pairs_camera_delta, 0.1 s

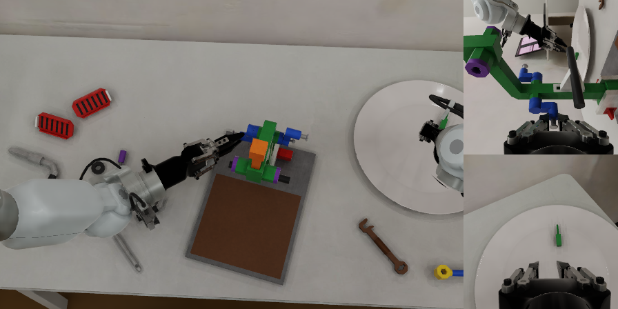R 413 -43 1137, 14 -15 98, 90 44 -7, 31. L 14 -32 1062, 87 -44 21, -1 42 91, 16. Camera 1092, 0 -42 -91

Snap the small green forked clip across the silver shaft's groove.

R: position x=+11 y=-2 z=+3 rotation rx=-0.6 ry=+2.7 rz=-0.2 grip=+1 | L: position x=+0 y=+0 z=+0 rotation rx=+0.0 ry=+0.0 rz=+0.0 grip=-16
